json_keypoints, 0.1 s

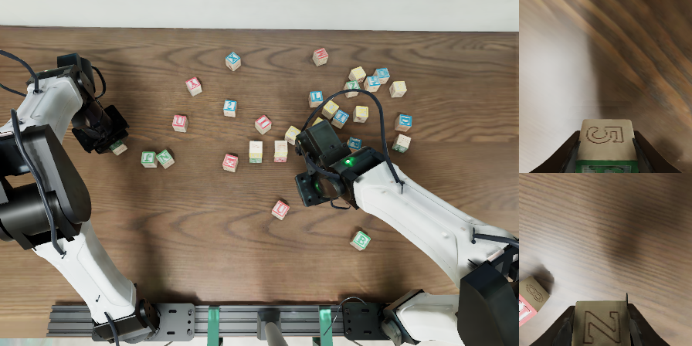R 275 -97 75, 20 9 -98, 33 -95 -2, 30. L 388 361 43, -1 0 -100, 64 -77 -1, 30. Camera 62 34 787, 32 -2 -95, 0 -100 2
{"right": {"points": [251.0, -107.5, 192.7, 266.4, -73.7, 75.9, 282.6, -120.6, 75.0]}, "left": {"points": [389.2, 360.3, 162.5, 404.3, 341.6, 42.3, 372.7, 380.0, 42.7]}}

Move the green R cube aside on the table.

{"right": {"points": [231.9, -95.9, 197.8, 268.1, -68.3, 85.5, 275.3, -101.2, 84.8]}, "left": {"points": [351.8, 362.1, 191.3, 363.6, 349.9, 71.3, 343.8, 377.3, 71.4]}}
